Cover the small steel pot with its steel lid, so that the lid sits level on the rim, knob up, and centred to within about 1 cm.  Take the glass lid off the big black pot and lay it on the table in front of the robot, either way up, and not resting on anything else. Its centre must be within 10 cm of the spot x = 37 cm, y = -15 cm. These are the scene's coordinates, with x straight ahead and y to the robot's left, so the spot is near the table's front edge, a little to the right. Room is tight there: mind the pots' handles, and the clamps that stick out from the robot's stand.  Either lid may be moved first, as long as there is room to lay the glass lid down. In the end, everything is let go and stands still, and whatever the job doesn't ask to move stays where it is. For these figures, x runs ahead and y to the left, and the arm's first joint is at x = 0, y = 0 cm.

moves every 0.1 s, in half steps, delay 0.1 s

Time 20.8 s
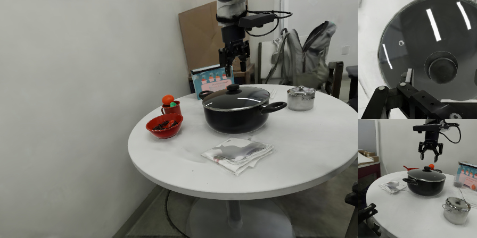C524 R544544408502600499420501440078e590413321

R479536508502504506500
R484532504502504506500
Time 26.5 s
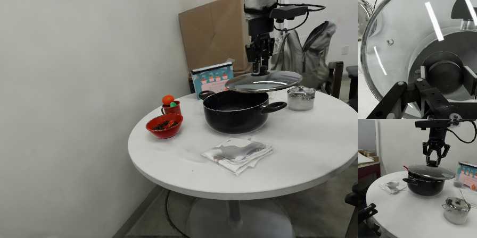C524 R567541403499600499418499442047e601405314

R587482481508498499490
R567480486508498499490
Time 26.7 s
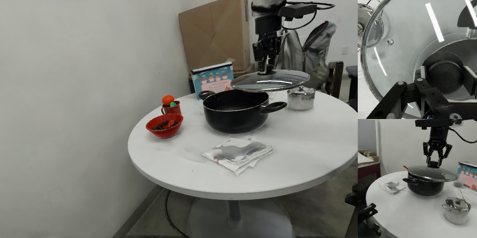C524 R574541401499600500418499443047e603404312

R571482485508496499490
R573484484510496498490
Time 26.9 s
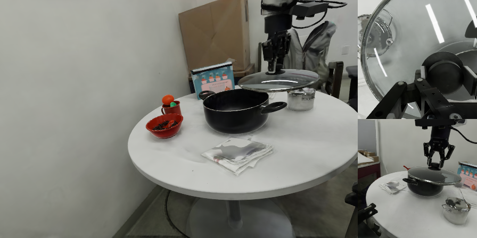C524 R579542399499600501418500443047e605403311

R575488485510496498490
R568486488509498497490
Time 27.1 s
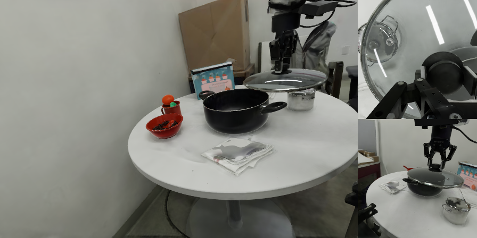C524 R585543397499600503418500442047e607402309

R558486489509498497490
R544484492509498497490
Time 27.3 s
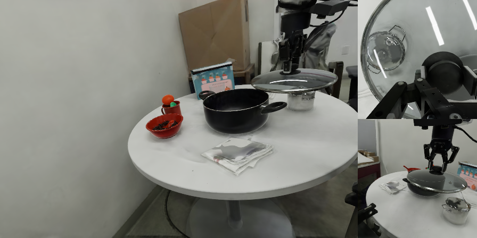C524 R589544396499600503418501443047e608402308

R537484495509496497490
R532484499509496497490
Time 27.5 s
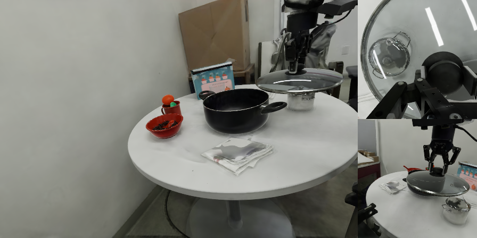C524 R591544394500600504418502443047e609401308

R529482502508496497490
R525480506508498499490
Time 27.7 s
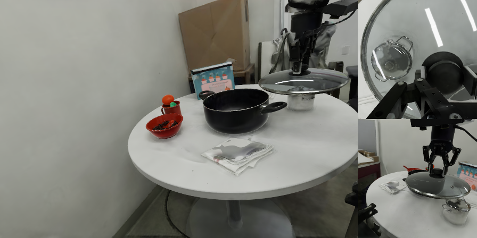C524 R593545393501600505418503442047e610401307

R522480507508498499490
R522480509508498499490
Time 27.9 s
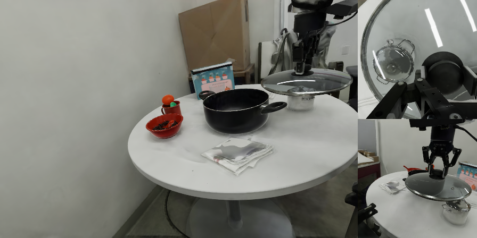C524 R595545393500600506418504443047e611401307

R522480507508498497490
R518480508508498497490
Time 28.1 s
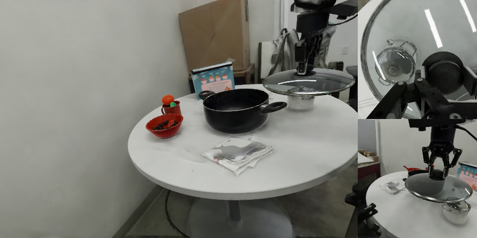C524 R596546392501600506418504443047e611400306

R513478512506498498490
R507476514506498498490
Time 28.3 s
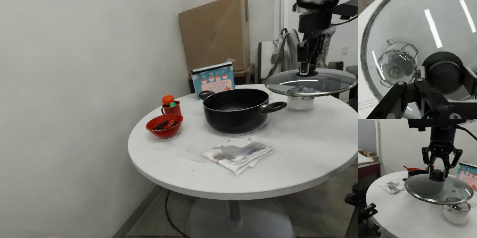C524 R597546391501600506418505442047e611400306

R504476516506498498490
R504476518506498500490
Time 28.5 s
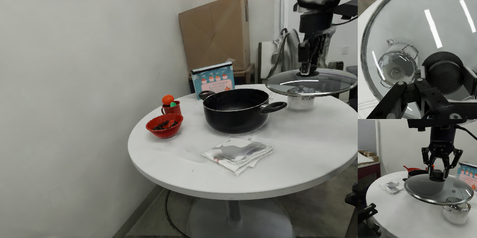C524 R597546391501600507419505442047e611400306

R504476516
R503478514
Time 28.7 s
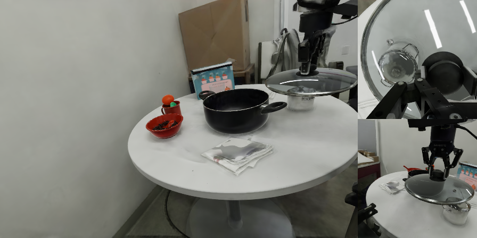C524 R598545392501600508419505442047e612400305

R503484509
R502492506
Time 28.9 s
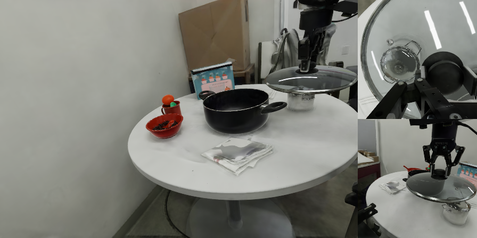C524 R598543393501600509419506441047e612400304

hold
R499504498
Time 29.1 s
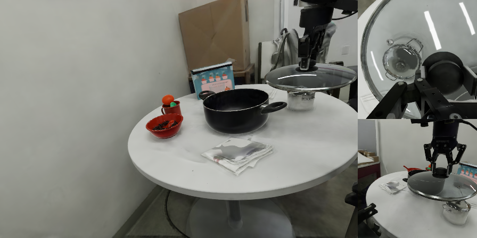C524 R598542394501600510419506441047e613400304

R499504496
R497504499
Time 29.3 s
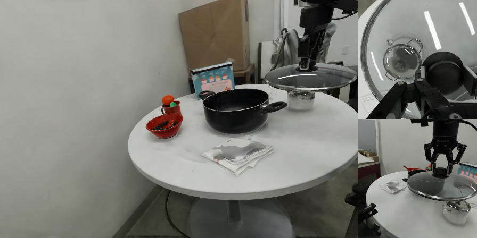C524 R598542394501600510419506442047e613399304

R497504499
hold
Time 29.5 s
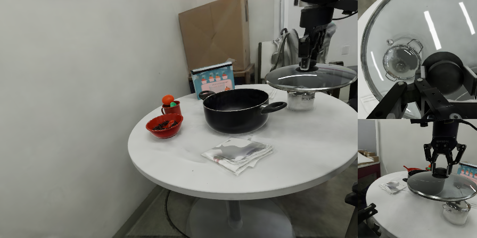C524 R598543393501600510419506442047e613399304

hold
R520516486502500495490
R543530473506500493490
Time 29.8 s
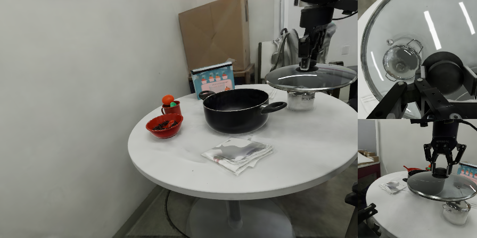C524 R599543393502600510419507442047e613399304

R553534470508500493490
R552544457515500488490
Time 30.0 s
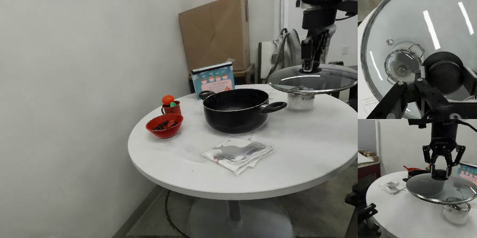C524 R602545391504599511419510442047e613399304

R546552451520502484490
R529544457517502487490
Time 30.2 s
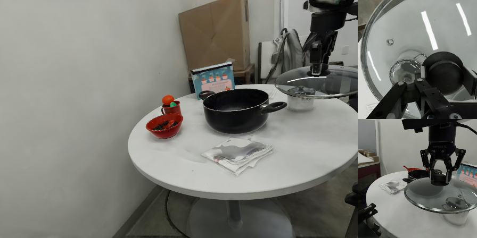C524 R607548388509599515420516442047e614400304

R502554448517502487490
R484560444518502485490
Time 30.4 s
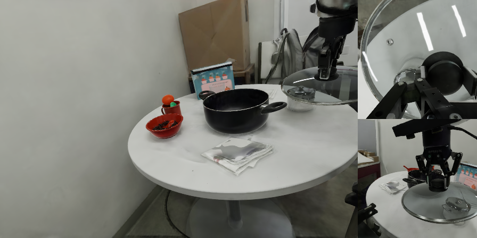C524 R609552383514597519421522443047e614400306

R477550460515500488490
R463554458512500487490e430524541
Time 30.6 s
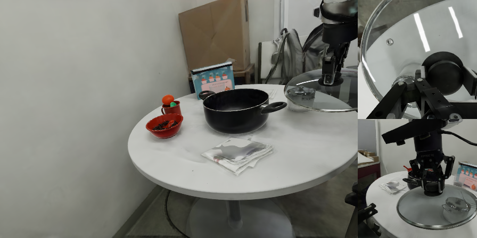C524 R607555378516596522421526444047e612401307

R455556459510502488490
R443552468505502492490
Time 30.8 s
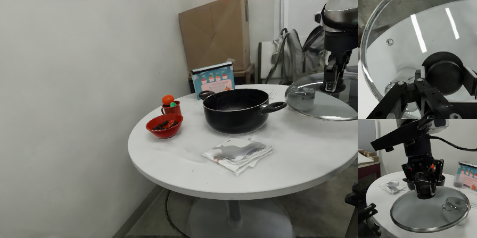C524 R604559373519595524422529445047e608402309

R438548476500500496490
R443540483495500498490
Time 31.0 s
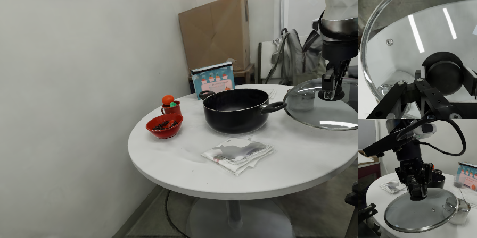C524 R599562370520595524422530446047e603403311

R445536484490498502490
R454532485487500505490
